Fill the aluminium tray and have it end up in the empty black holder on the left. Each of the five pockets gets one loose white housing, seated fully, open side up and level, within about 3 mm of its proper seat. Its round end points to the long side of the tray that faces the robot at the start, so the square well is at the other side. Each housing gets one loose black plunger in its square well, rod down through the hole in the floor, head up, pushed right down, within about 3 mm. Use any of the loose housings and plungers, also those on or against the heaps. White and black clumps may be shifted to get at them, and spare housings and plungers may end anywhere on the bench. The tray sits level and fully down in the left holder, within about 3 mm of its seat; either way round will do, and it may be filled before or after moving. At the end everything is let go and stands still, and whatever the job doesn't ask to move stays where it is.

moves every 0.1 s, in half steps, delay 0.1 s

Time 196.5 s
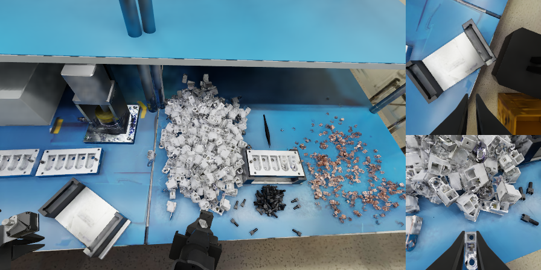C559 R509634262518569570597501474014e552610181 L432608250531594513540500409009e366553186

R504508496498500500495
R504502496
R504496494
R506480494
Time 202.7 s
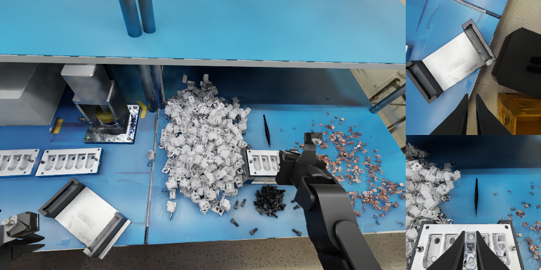C559 R563615304500558582600499501013e589587192 L432608250531594513540500409009e366553186

R500514498
R496512500498500502490
R494510502
R494508502498498504490
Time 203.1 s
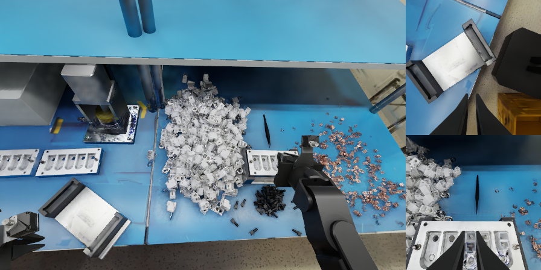C559 R563618304500558581600499500013e588587192 L432608250531594513540500409009e366553186

R496504502
hold
R500496502
R500496504
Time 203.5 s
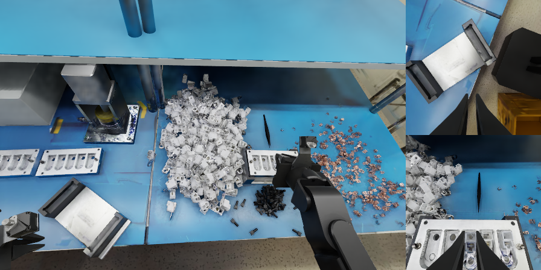C559 R563619304499559580600500502013e588587192 L432608250531594513540500409009e366553186

R500496504
R500496502
hold
R500496504
R498496504
R496502504
R494506502
R494512502
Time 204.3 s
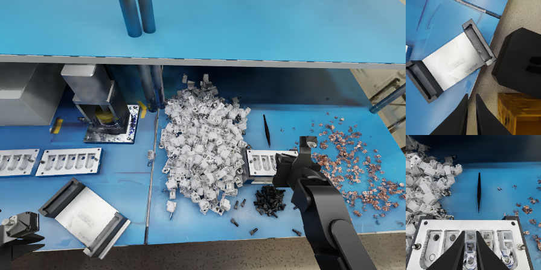C559 R563619304498559581600501501013e588587192 L432608250531594513540500409009e366553186

R494514500
R494518498
R496522498
R496518498
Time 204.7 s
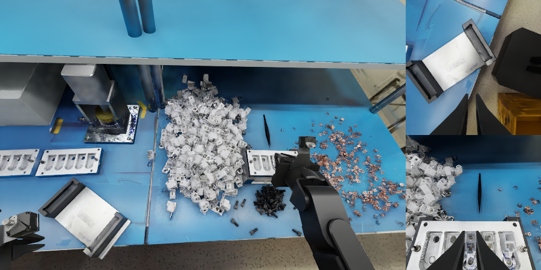C559 R563620304498558581600501501013e587588192 L432608250531594513540500409009e366553186

R496514498
R496510498
R498508498
R496506498
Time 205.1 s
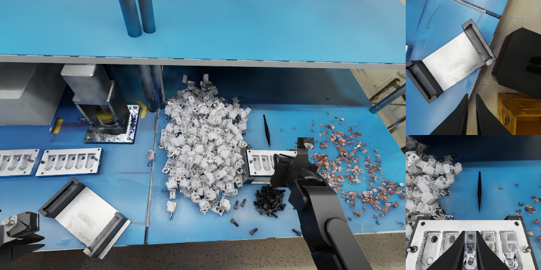C559 R563621305498559581600501501013e587588192 L432608250531594513540500409009e366553186

R496506498
R496506498
R496506498
R496504498
R496504498
R498502498
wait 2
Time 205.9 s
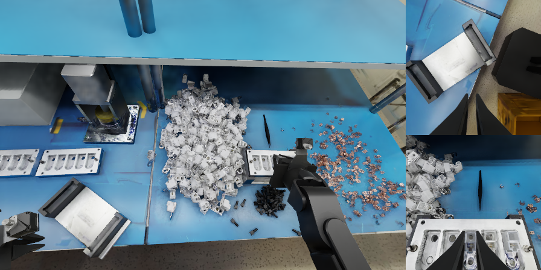C559 R562622304498559581600501501013e587588192 L432608250531594513540500409009e366553186

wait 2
R502498498
R502496498
R504496498
R506498496
R506500494
R506500494
R506500494500500498514
R506500494500500498512
R504500496500500500509
R504492500
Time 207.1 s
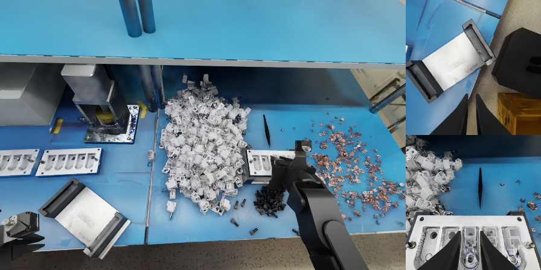C559 R562623303498560580600501501024e587589192 L432608250531594513540500409009e366553186

R506488502
R502488502
R500484504
R504482504
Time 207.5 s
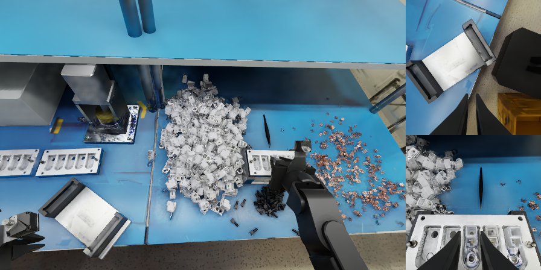C559 R562623303498560580600501502024e587589192 L432608250531594513540500409009e366553186

R506480504
R508476505
R508476507
R512476507
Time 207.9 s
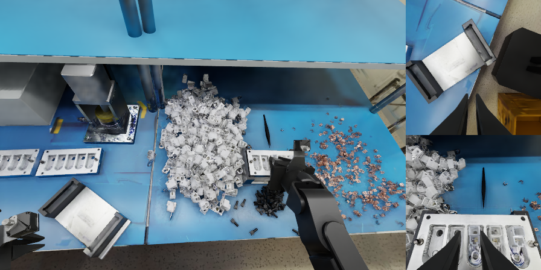C559 R560622303497560580600502503024e587589192 L432608250531594513540500409009e366553186

R512476507
R512472507
R500464506
R490458505502500496500
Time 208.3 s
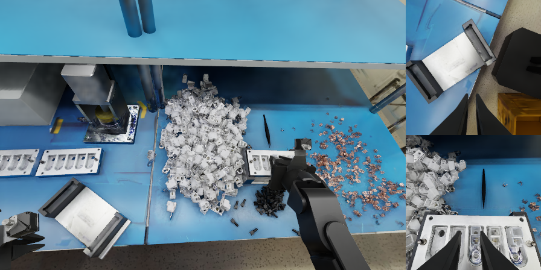C559 R560620303497561579600502502024e587588192 L432608250531594513540500409009e366553186

R472454504501496490508
R456456503497492486508
R442462500493486484510
R442464500493484480506
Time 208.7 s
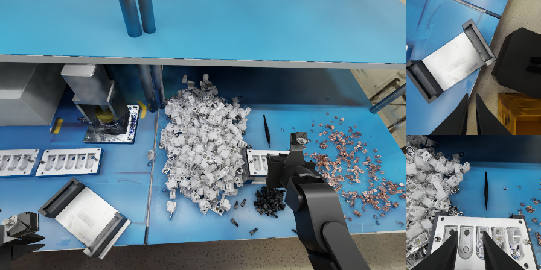C559 R555614302500565576600493506033e587586195 L432608250531594513540500409009e366553186

R438466500491482477500
R434470500489482479500
R432470501491480481500
R428474501489480481500
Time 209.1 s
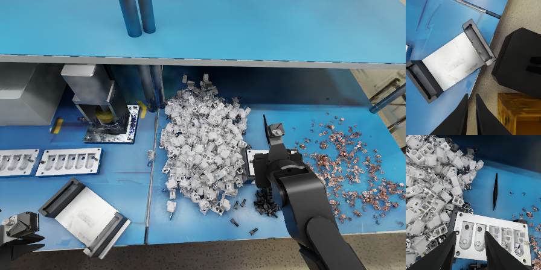C559 R545610300503572570596478519035e585581201 L432608250531594513540500409009e366553186

R432476499489480481500
R430474501489480481500
R434476500489480481500
R432478501489480481500
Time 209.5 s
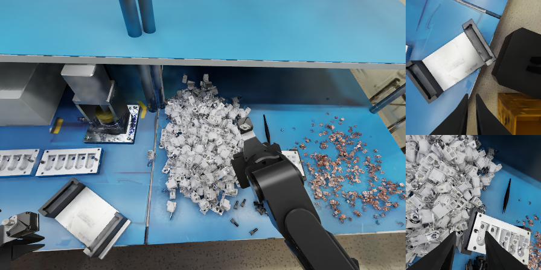C559 R533606299504578563588468534035e580576209 L432608250531594513540500409009e366553186

R436484500487482481500
R438486500485482481500
R444492502485482483500
R446492502485482483500
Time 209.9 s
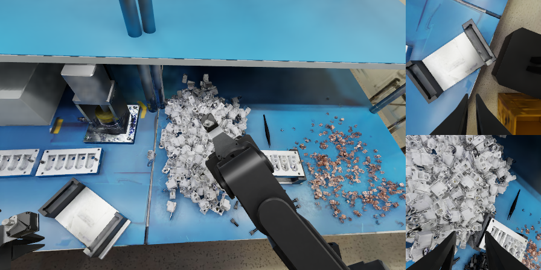C559 R520603297507583556577460550035e573571216 L432608250531594513540500409009e366553186

R444498500483482483500
R442498502485482485500
R464500504491492491500
R474506504492496495500
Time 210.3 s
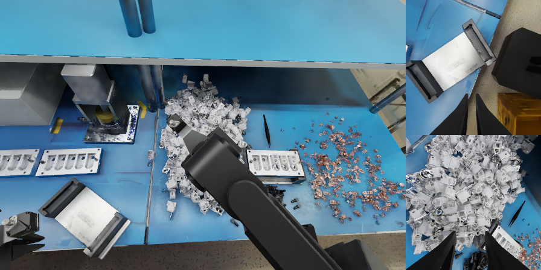C559 R509602296508587549566458563035e566567221 L432608250531594513540500409009e366553186

R478514501492496493500e479476519
R470512502492494493500e475472520
R478510507498496494500
R485514509
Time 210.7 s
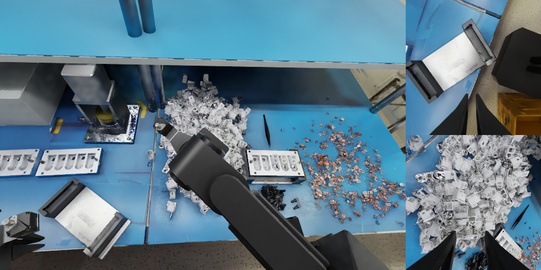C559 R506604296510588546562458567035e563564224 L432608250531594513540500409009e366553186

R494520504
R496520504
R496518504e491486509
R496522502e491484509
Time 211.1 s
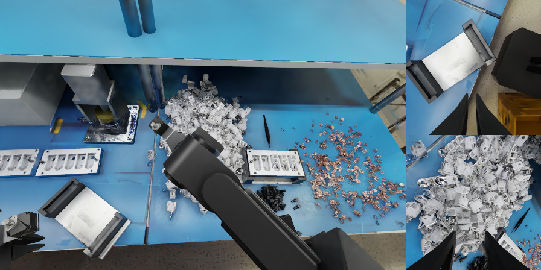C559 R503607296509588546563459566035e561564224 L432608250531594513540500409009e366553186

R502516506
R509504513
R507502511
R503500508
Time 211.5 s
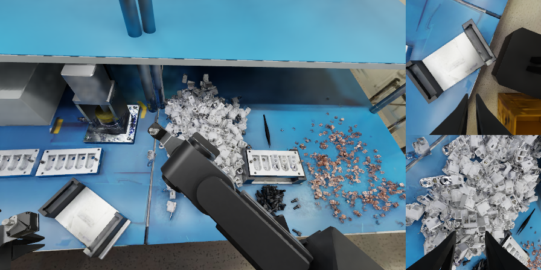C559 R503609296510589545562459567036e560563225 L432608250531594513540500409009e366553186

R504500506
R502498506
R502498506
R502498506
R498498504
